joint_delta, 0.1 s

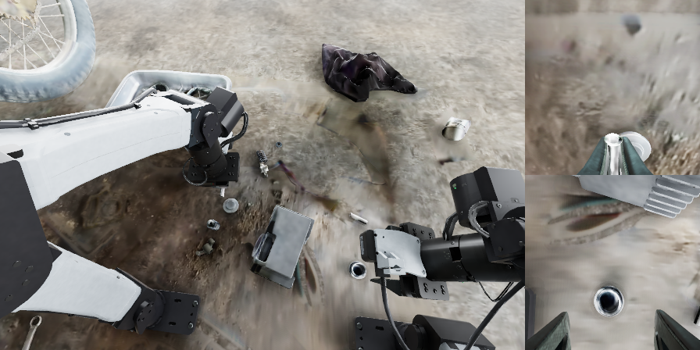R joints -2 56 39 -74 -30 -94, 123 -172 110, 0 50 -87, 100 3 2, 54. L joints -21 98 63 -54 0 -27, 274 147 54, 1 0 -100, 10 -99 0, 9. Camera 52 -2 562, 44 10 -89, 11 -99 -5

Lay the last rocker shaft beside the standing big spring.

L533431428520504444491
